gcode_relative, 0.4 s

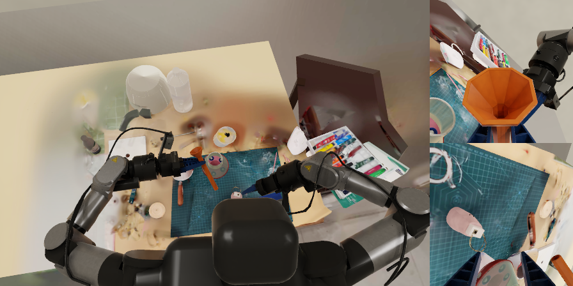R 276 -85 155, -10 69 -72, -31 66 68, 39. L 364 80 250, 16 -98 -10, -69 -18 70, 16. Camera 19 37 1217, 39 -1 -92, -3 -100 -1

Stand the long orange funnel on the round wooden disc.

T1 G91 G1 X7.9 Y49.3 Z41.8 A16.1 B-19.9 C-1.2 S40.4
T2 G91 G1 X-12.5 Y-22.4 Z-22.1 A-6.6 B11.1 C-3.7 S0.0
